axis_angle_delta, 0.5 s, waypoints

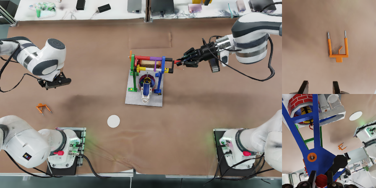R 377 -152 302, -8 88 -47, -94 9 33, 18. L 313 602 153, -27 54 -80, -49 64 59, 37. Camera -10 28 930, 33 2 -94, 0 -100 -3

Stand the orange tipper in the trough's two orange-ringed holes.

right position: 0.0 0.0 0.0; gripper: 0.0
left position: 0.2 9.6 -2.9; rotation: 0.29 0.67 0.69 22.0; gripper: 3.7
